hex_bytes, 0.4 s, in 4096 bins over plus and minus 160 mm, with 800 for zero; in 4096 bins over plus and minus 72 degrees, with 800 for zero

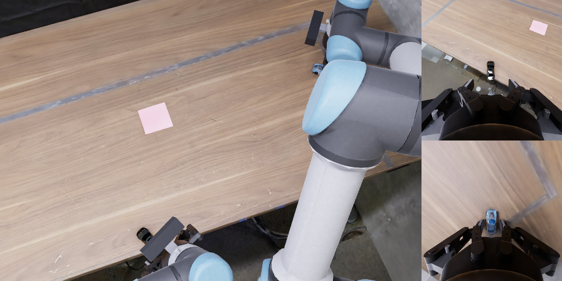R 320 1106 724, 0 100 -1, 31 1 95, 40. L -103 1056 213, -37 86 34, 68 0 74, 85. Camera 1135, 0 91 41, 100 0 0

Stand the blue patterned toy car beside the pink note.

80180580980080080087B7F58177FA7FA8027FF004
